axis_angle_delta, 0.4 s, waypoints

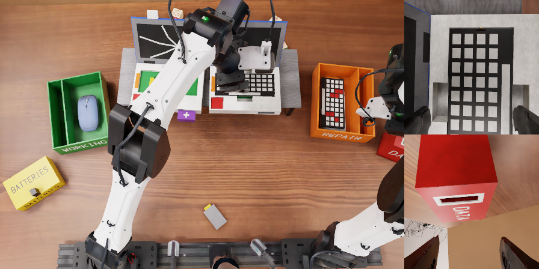R 276 -468 141, -21 -62 -76, 90 -43 10, 50. L 419 -70 145, 3 -46 -89, -100 4 -6, 71. Camera 24 27 902, 31 1 -95, -2 -100 -2

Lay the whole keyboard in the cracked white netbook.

right position: -0.3 0.1 1.8; rotation: -0.69 -0.71 -0.12 2.9; gripper: 5.0
left position: -0.4 0.1 -0.7; rotation: 0.27 0.96 0.05 1.6; gripper: 7.2
